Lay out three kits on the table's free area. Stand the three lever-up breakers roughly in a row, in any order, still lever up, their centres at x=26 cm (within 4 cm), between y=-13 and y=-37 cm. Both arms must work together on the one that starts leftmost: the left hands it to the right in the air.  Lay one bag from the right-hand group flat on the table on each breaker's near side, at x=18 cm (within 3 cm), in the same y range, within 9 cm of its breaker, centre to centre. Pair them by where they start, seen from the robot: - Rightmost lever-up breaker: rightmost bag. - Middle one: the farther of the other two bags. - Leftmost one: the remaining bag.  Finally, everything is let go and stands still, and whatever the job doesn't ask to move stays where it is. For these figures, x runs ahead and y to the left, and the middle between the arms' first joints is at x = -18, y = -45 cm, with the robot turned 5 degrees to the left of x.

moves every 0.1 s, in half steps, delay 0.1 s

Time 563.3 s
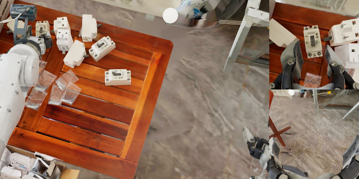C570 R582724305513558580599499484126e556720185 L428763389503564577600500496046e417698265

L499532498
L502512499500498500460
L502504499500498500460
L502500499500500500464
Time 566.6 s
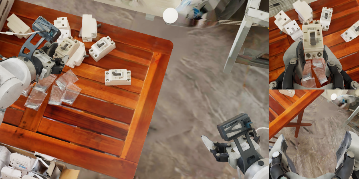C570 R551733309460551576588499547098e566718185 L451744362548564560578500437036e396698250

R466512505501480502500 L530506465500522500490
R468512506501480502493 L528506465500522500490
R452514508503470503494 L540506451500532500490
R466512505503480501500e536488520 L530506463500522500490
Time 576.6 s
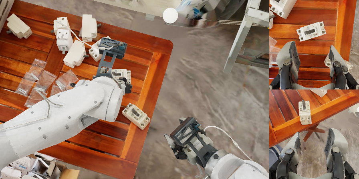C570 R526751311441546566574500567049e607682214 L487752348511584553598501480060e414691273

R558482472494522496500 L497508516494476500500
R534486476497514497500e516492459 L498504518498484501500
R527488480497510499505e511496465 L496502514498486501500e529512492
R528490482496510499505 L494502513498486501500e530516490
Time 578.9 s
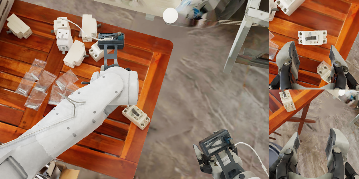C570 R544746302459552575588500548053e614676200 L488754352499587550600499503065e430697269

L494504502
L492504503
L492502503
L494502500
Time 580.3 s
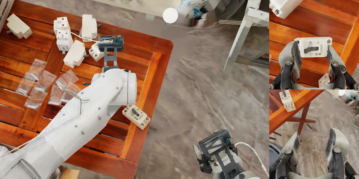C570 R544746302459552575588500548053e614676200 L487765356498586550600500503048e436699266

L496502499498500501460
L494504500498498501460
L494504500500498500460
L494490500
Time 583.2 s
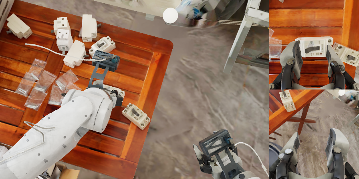C570 R544746302459552575588500548053e614676200 L481760337516586548595500468048e415704254

L485524473498510501490
L489516491
L496514501
L496514499500498500515
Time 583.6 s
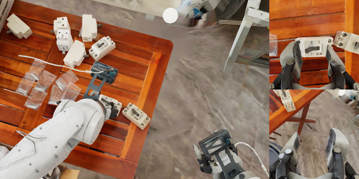C570 R544746302459552575588500548053e614676200 L479764334518586547593500464048e411705250

L497506499500498500515
L497502499498500501513
L498500501
L496484501
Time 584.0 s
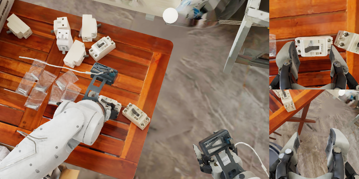C570 R544746302459552575588500548053e614676200 L479765333518587546593500463062e411705250

L496468501
L496456506
L496454506
L496472506
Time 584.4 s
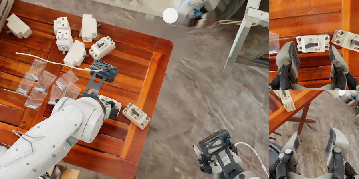C570 R544746302459552575588500548053e614676200 L479758333518587546593500463062e410704251

L496490506
L494500502
L494500502
L494500502
L494500502
L494500502
L496500501
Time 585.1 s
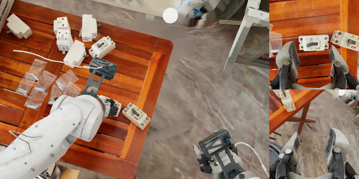C570 R544746302459552575588500548053e614676200 L479756333518587546593500463062e409703251

hold
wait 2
L474498511494500502496
L448496520487502506500
L430492532484502508490
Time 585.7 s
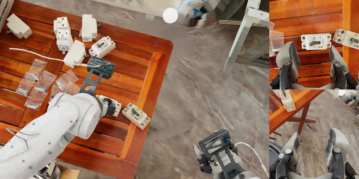C570 R544746302459552575588500548053e614676200 L474756335517589542593500463059e408702253

L430492532484502508492
L442494528487502506500
L447500524487502506493e478470535
L446504522485502507494e479468537
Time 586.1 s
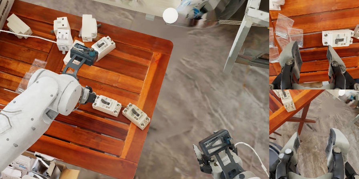C570 R544746302459552575588500548053e614676200 L462755339514594531592499461049e404698259

L446504522488502508500
L468504513491502503500
L483514506
L487522506496500501500e494488513
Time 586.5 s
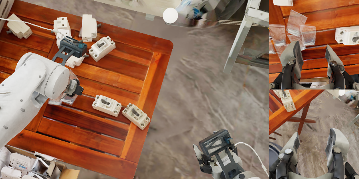C570 R544746302459552575588500548053e614676200 L455757343511596525591500460046e402693263

L491524503e492486513
L491520503
L494518500
L496516499496502501500
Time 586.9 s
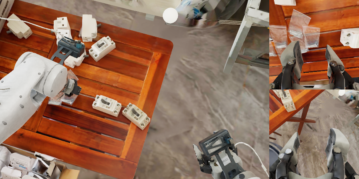C570 R544746302459552575588500548053e614676200 L453760344510597524592500460046e401692265

L497518497
L499516498
L499514498e493488511
L501508497e493488511
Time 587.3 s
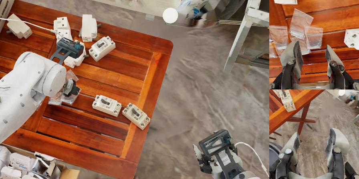C570 R544746302459552575588500548053e614676200 L452763344511597522591499460046e401692265

L496504501
hold
hold
hold
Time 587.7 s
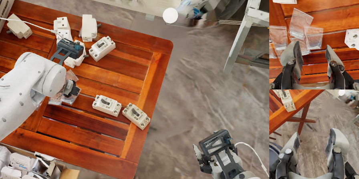C570 R544746302459552575588500548053e614676200 L452763344510597522591500459046e401691266

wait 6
L502528499500498500500
L503554497500496500500
L499544492
L497530492
L498524501
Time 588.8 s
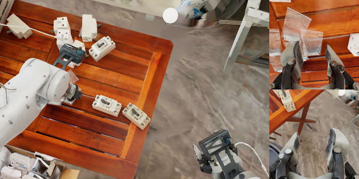C570 R544746302459552575588500548053e614676200 L452771344510597523592500461046e403693266

L497522499
L497514499
L497506499498500501492
L497504497498500501492
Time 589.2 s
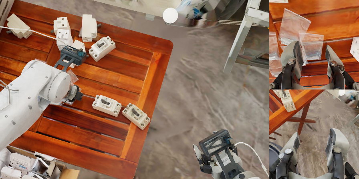C570 R544746302459552575588500548053e614676200 L453773344510597523592500461043e404693266

L497504497499500503484
L499504496498500501484
L498504494500500500484
L498504494500500500484
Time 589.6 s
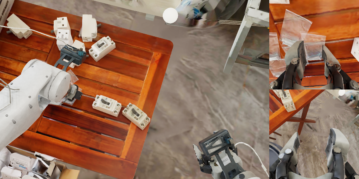C570 R544746302459552575588500548053e614676200 L453773344510597523592500460031e405693266

L498504494498500501492
L496504495498498501492
L496496495498498501492
L496486495
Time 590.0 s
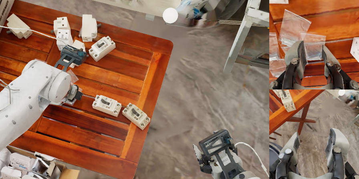C570 R544746302459552575588500548053e614676200 L453773344509597522592500461031e404693266

L497460499
L496438501
L499454504
L499480504
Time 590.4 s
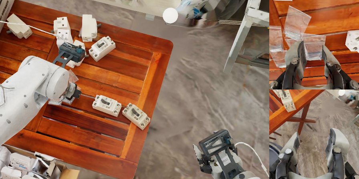C570 R544746302459552575588500548053e614676200 L453765344509597522592500461031e402692266

hold
L496500499
L496502499
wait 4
L511484482
L524470465
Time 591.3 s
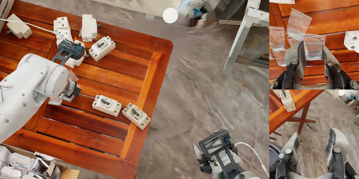C570 R544746302459552575588500548053e614676200 L453764342509597522592500462031e401691266

L541472452
L545484445500500500490
L541494446e491496497
L543494446500500500490e490494501
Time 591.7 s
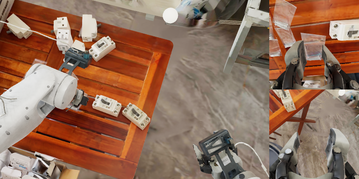C570 R544746302459552575588500548053e614676200 L461760332509597521593499463031e400692264

L541492446
L542494448
L538516451500500500490
L538536451
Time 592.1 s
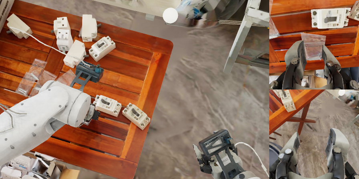C570 R544746302459552575588500548053e614676200 L468759323508597523593500464031e399692263

L532538456e508506497
L518544473e506504500
L506548492
L504548492
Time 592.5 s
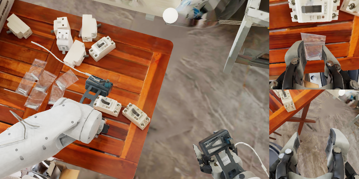C570 R544746302459552575588500548053e614676200 L473768318509597523593500464031e401695262

L501534491
L501522496
L501512497500500500514
L501506497500500500513
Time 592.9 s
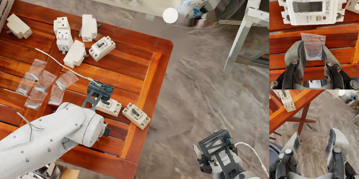C570 R544746302459552575588500548053e614676200 L473773317509597522593500464033e403696260

L501502497500500500510
L501500497
L502476499
L502452499
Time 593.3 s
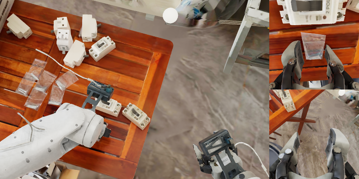C570 R544746302459552575588500548053e614676200 L473772316508597521593500464043e403696261

L502462506
L500484506
hold
hold
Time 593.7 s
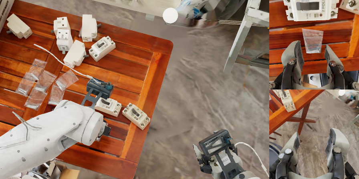C570 R544746302459552575588500548053e614676200 L473767317509597522593500464043e401694262

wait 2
L477496518500496500500
L453494537500490500500
L455496536501490502500
L455496536501492502500
L450494540500492500500
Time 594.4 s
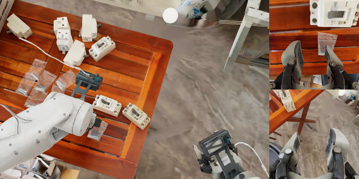C570 R544746302459552575588500548053e614676200 L465766323507597522595500469043e398693262

L439490552502488499500
L464494531502492499500
L464494531500494500500
L457494535500492500500e485480511
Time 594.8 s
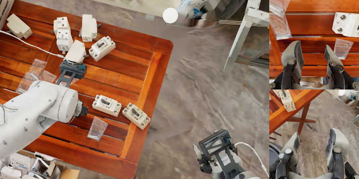C570 R544746302459552575588500548053e614676200 L456765329506597522596500474043e395690262

L446492546502488499500e484478514
L462494532503494501500
L470496525500496500500
L477496525500496500500
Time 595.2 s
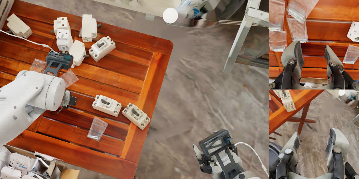C570 R544746302459552575588500548053e614676200 L448764336505597523598500479043e393687264

L474496523500494500500
L481496519
L484496516502496499500
L487496513
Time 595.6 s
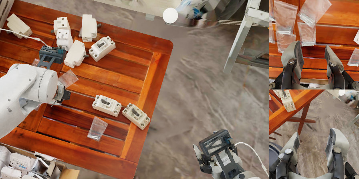C570 R544746302459552575588500548053e614676200 L443764340504597524598500482043e393687265

L489498510
L487500511500498500500
L487498511
L493498511
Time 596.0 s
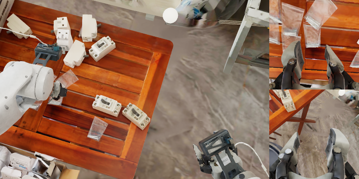C570 R544746302459552575588500548053e614676200 L441763341504597524599500483043e392686265

L496498508
hold
hold
hold
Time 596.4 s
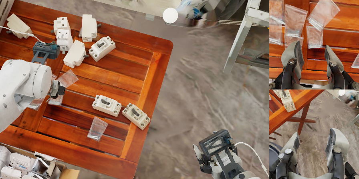C570 R544746302459552575588500548053e614676200 L440763342504597524599500483043e393686265

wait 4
L502528499
L504554501
L502546493
L499532492
L499526496
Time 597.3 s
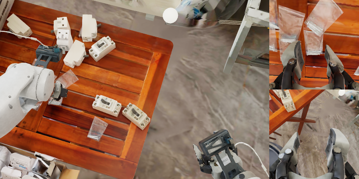C570 R544746302459552575588500548053e614676200 L441770343504597524599500484043e395688265

L501524496
L500518494
L501510496498500501492
L501506496498500501492
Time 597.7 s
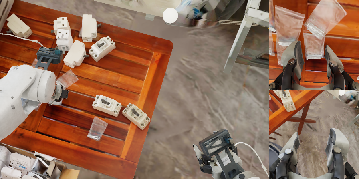C570 R544746302459552575588500548053e614676200 L441773343504597524599500484041e396689265

L501504496498502501484
L501504496500502500484
L501504496500500500484
L500504494498500501484
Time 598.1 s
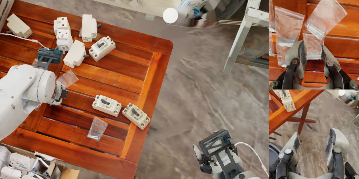C570 R544746302459552575588500548053e614676200 L441773343504597524599500483029e397689265

L500504494498500501492
L500504494498500501492
L499494496498500501492
L499486496
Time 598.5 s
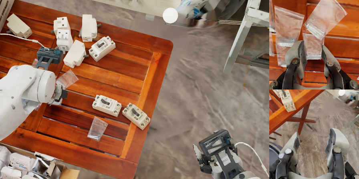C570 R544746302459552575588500548053e614676200 L441773342504597524599500483029e396689265

L499458498
L502436499
L503454503
L503484501
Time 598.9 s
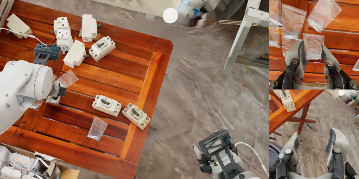C570 R544746302459552575588500548053e614676200 L441764343504597524599500483029e394687265

L499502496
L499504496
L499502496
L499502496
L501502496
L501502496
L499502496
L499502496
L501502496
L501502496
L499502496
L521488482500502500490
L544474468500506500490
L540480474500506500490
